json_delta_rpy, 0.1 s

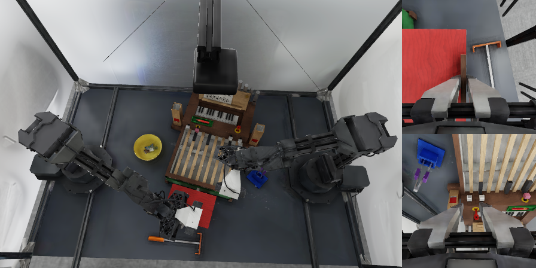R 15 -124 206, 34 -8 -94, 24 97 0, 27. L -189 52 115, -10 -40 -91, -97 25 0, 8. Camera -283 6 998, 43 0 -90, 4 -100 2

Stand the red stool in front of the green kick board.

{"left": {"position": {"x": -0.1, "y": 0.2, "z": -0.9}, "rotation": {"roll": 0.1, "pitch": 0.1, "yaw": 0.2}, "grip": 0.00}}
